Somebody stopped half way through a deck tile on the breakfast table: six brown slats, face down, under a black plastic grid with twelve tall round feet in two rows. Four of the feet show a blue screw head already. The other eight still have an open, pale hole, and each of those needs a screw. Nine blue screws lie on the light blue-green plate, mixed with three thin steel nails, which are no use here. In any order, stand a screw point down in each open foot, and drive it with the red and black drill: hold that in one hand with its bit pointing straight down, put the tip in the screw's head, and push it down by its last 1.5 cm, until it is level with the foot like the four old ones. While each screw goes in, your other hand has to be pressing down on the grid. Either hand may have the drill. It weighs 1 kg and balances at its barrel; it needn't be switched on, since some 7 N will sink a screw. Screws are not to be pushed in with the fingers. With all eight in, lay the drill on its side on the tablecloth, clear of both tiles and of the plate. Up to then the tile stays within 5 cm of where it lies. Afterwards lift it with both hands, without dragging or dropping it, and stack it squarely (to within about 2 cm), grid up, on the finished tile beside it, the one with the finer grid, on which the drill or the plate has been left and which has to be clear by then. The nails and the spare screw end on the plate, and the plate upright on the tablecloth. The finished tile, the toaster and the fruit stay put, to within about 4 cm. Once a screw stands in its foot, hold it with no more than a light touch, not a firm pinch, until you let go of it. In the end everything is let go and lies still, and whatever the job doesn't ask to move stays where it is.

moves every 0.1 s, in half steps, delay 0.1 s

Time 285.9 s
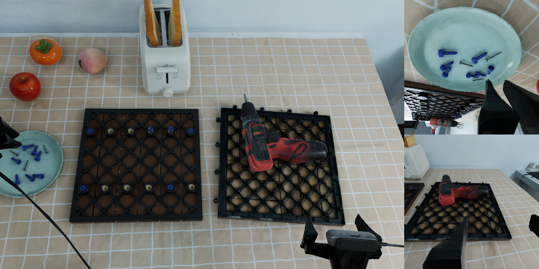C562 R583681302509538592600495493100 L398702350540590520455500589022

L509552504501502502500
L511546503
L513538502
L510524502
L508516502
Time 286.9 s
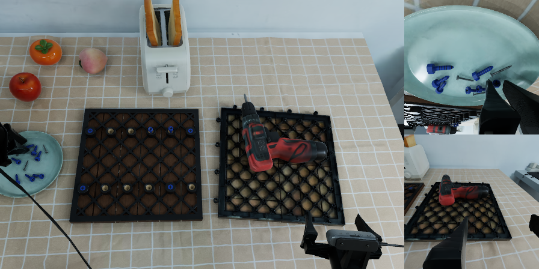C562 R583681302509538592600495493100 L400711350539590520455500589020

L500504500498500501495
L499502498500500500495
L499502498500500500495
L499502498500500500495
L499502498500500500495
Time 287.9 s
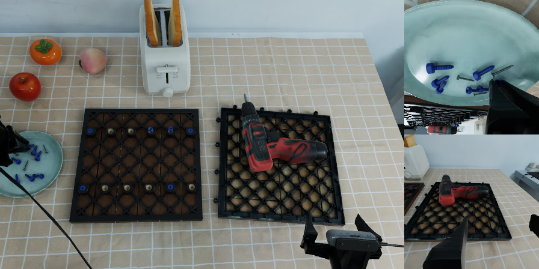C562 R583681302509538592600495493100 L400711350540590519455500590011

L501430497503504505500
L515426503511518517500
L532434508519530526500
L558454512528550539500
L575468517535566549500
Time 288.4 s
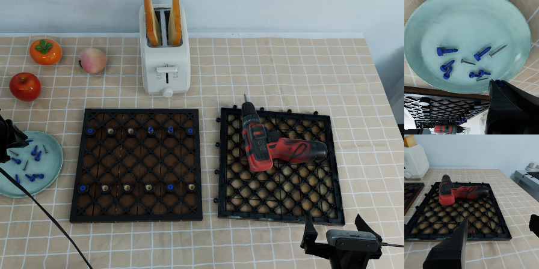C562 R583681302509538592600495493100 L404702350534592520465493593011

L580474523544576556500
L584474525547580559500
L582472526549582558500
L583470528549584558500
L583470528549584558500
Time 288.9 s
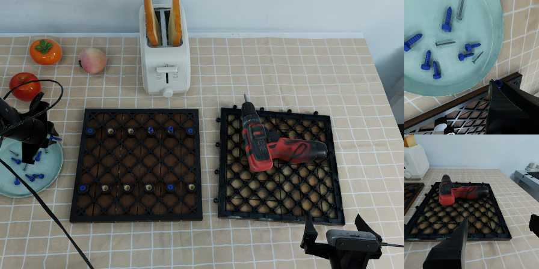C562 R583681302509538592600495493100 L422700352515593532523465591011

L584468530551584557500
L585466532553582556500
L588464532553582553500
L589464531555580552500
L592462532555580552500
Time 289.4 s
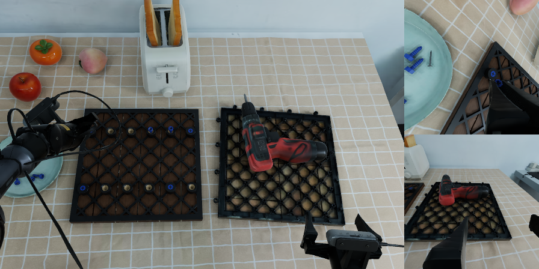C562 R583681302509538592600495493100 L442698356508582557583463541011

L594462531557578551500
L596460530558576548500
L590462529555568543500
L585468527550560539500
L566488521540544528500
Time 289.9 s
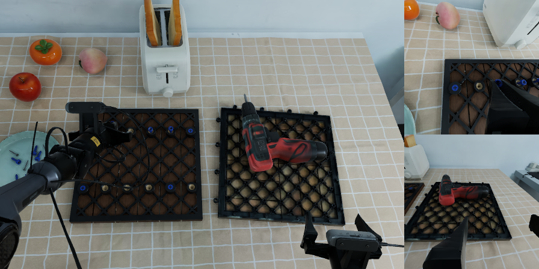C562 R583681302509538592600495493100 L458694360518565574598486489011

L550504516532532521500
L527514513520518512500
L514516509512510505500
L508504507507504501500
L506494508506502499500
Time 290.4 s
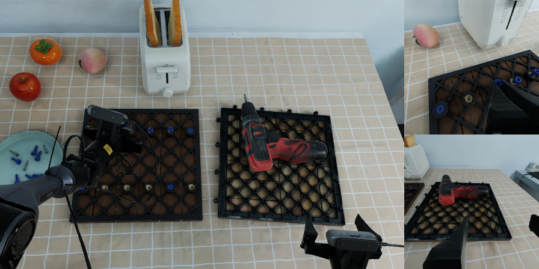C562 R583681302509538592600495493100 L465698362524556579596500471011

L505488509
L506488508
L506488506
L506488506
L506490506
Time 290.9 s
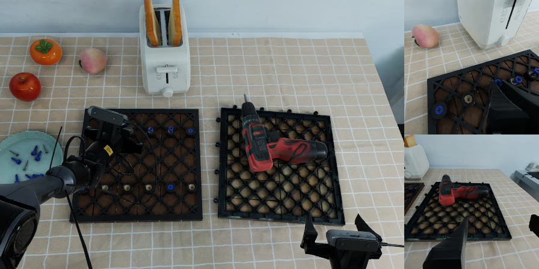C562 R583681302509538592600495493100 L465698362524556580596500471011

L503492505
L503492505
L502494504
L502494504
L501496502
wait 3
L500502500500500500509
L502506499
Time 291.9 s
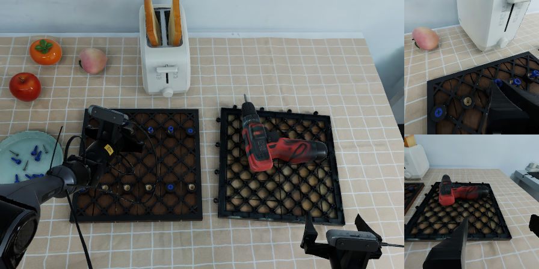C562 R583681302509538592600495493100 L466697362525554580596500470011

L502514499
L501524497
L501530497
L498532496
L497532495
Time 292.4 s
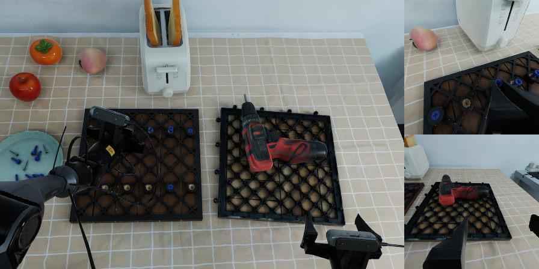C562 R583681302509538592600495493100 L467699363525553581595501470011

L496532493
L495526491
L495522491
L494516492
L494516492
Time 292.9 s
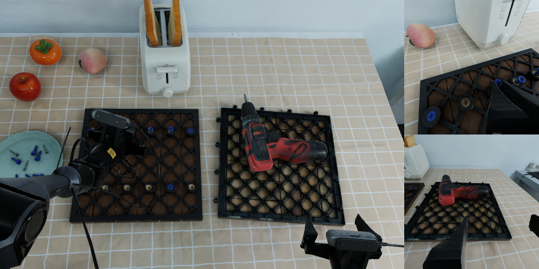C562 R583681302509538592600495493100 L467702363526553581595501469011

L494516492496498502514
L494516492
L496514493496498502496
L498506496496500500495
hold
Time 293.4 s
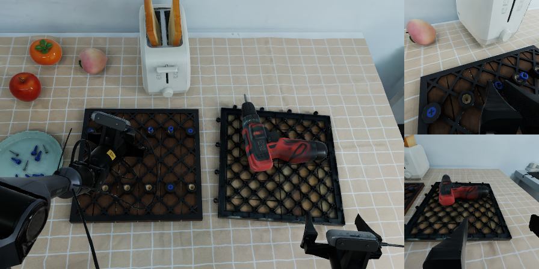C562 R583681302509538592600495493100 L466704362525554581595501470018

hold
hold
hold
hold
hold
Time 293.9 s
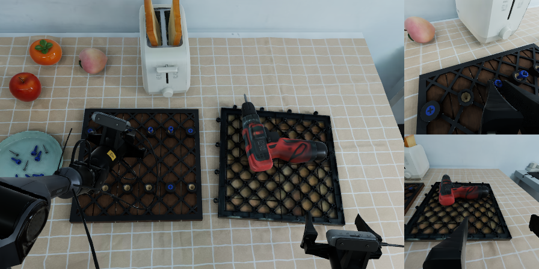C562 R583681302509538592600495493100 L466705362525555580595501470018

L501496502
L501496502
L501496502
L499496503
L501496502
L501496502
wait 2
L499486498
L498476496
L491458491501502506500
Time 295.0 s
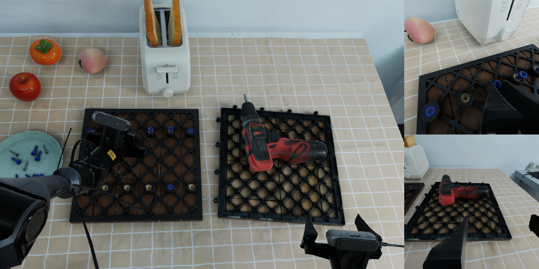C562 R583681302509538592600495493100 L466703362525555580595501470018

L483446484498504513500
L458460477496514534500
L437482470493522554500
L410504464488532575500
L394518459482540589500
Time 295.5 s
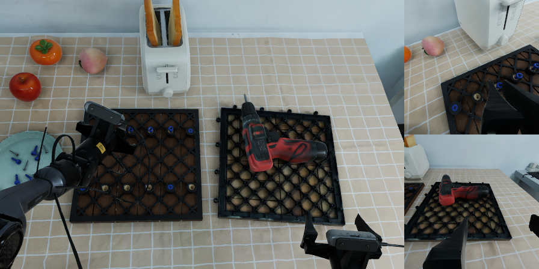C562 R583681302509538592600495493100 L460693360521559578591517463018

L385524455477548596500
L382522454473552598500
L383516459470556596500
L383512460467558590500
L383512459460560587500
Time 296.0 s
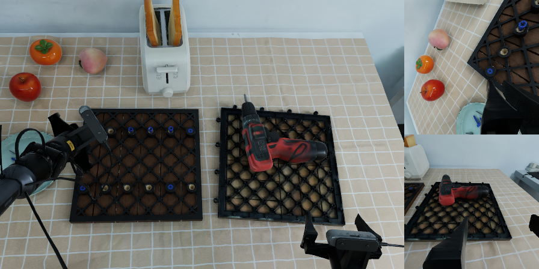C562 R583681302509538592600495493100 L437695352501577564547556432018

L384514458453558582500
L383512456447560578500
L383514456441562577500
L387520454435560569500
L390522455431556562500
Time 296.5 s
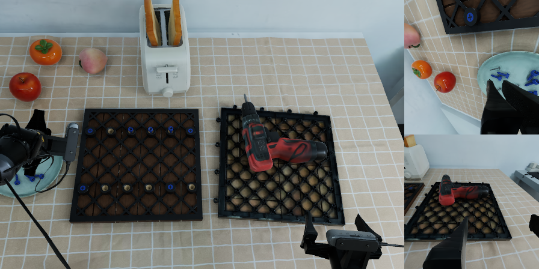C562 R583681302509538592600495493100 L414695346477588543484540410018

L411526461440544546500
L432530466450534534500
L462536475467520520500
L480538484481510510500
L492530489488504504500
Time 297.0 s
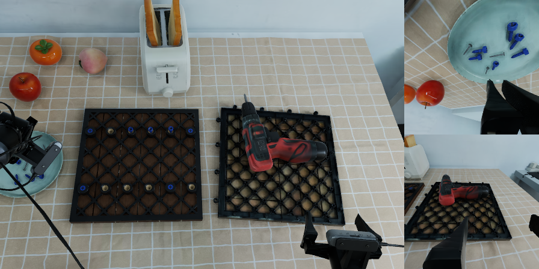C562 R583681302509538592600495493100 L399698342462589524453503412018

L494522489489502501500
L496518488491500500500
L498516488491500500500
L499516489494500501500
L499516489494500501500
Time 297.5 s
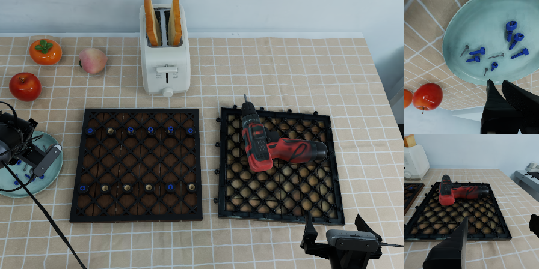C562 R583681302509538592600495493100 L399699341461589523453502412018

L498512492
L498510492
L499506494
L499504494
L500502496
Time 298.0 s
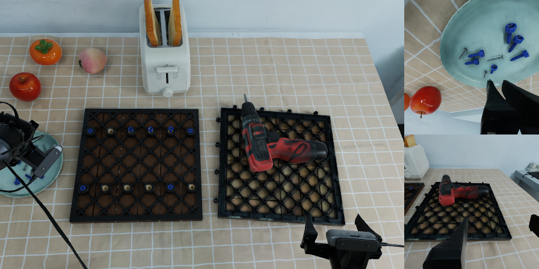C562 R583681302509538592600495493100 L399701341461590521453500412018

hold
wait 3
L500504500
L498510501
L496522502502502499500
L494530506502504499500
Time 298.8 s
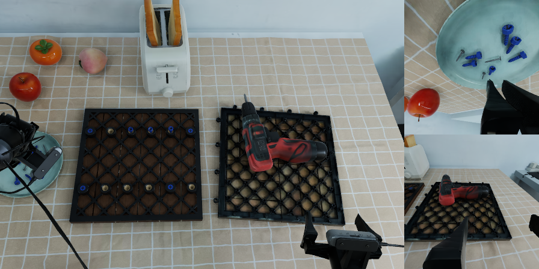C562 R583681302509538592600495493100 L398703340460590519453498412018

L491540509504504498500
L490544510504506498500
L491536509504504498500
L495528507
L496518505
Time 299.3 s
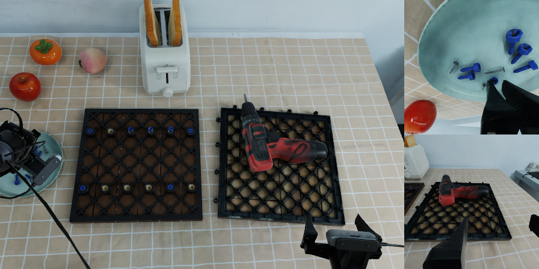C562 R583681302509538592600495493100 L397710340461590520450497413018

L497510504
L498504505
L500504504
L502504504504500498495
L502504504504500498495
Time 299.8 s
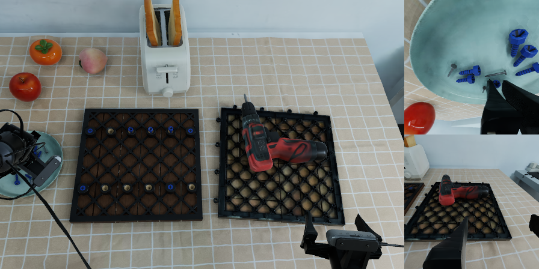C562 R583681302509538592600495493100 L396711340461590520450498414017

L502504504502500499495
L500504500501500497495
L500504500499500498495
L499502498500500500495
L501502497500500500495
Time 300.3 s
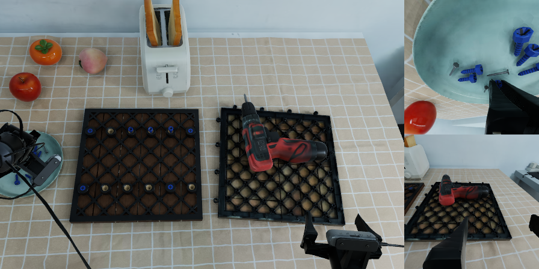C562 R583681302509538592600495493100 L396711341462590522450499414011

L501502497499500498495
L501502497499500498509
hold
L502490499
L502478499
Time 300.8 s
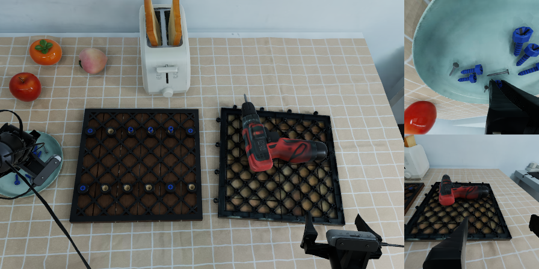C562 R583681302509538592600495493100 L396711341462590522449499414011

L508454498502496499500
L513428502507494496500
L527424513521482484500
L540432524535472472500
L559448534547456457500
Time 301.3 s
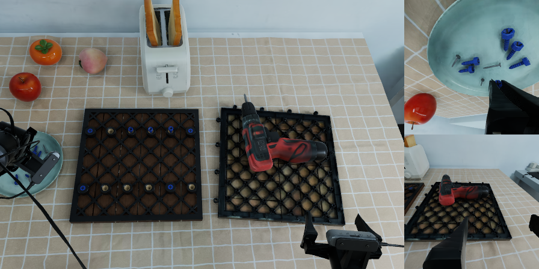C562 R583681302509538592600495493100 L398705339466591522454504411011

L571458539557444445500
L580464543560434438500
L581464545558432435500
L582462547555432434500
L585460548553432433500
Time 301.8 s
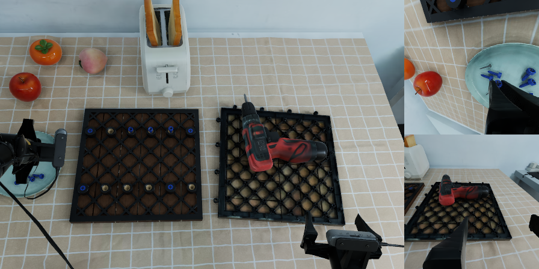C562 R583681302509538592600495493100 L412702344486590542502543410011

L586458549548434433500
L585456548546434434500
L582456547542436434500
L582456547542436434500
L582454547539438434500
